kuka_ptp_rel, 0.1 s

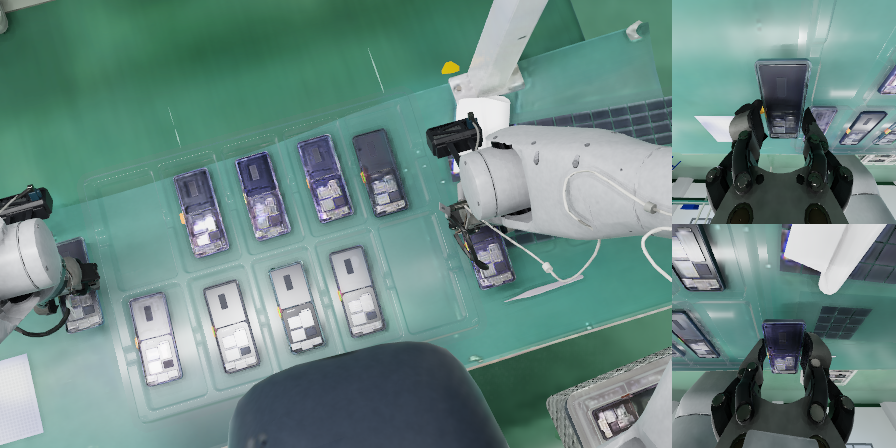R joints 44 -62 -71 -109 63 26 27, 353 -240 63, 0 -1 -100, 9 -100 1, 50. L joints -28 -35 50 -102 -36 34 -43, 376 322 65, 1 1 -100, 8 -100 -1, 50. Camera 180 -2 1202, 18 -4 -98, -21 -98 0

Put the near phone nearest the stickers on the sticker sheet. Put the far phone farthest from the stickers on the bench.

R: PTP_REL {A1 -1.13, A2 0.28, A3 -0.68, A4 1.19, A5 -1.51, A6 -1.69, A7 0.19}
R: GRIP(35.6)
L: PTP_REL {A1 0.61, A2 0.86, A3 0.72, A4 -0.18, A5 0.83, A6 -0.74, A7 1.14}
L: GRIP(36.2)
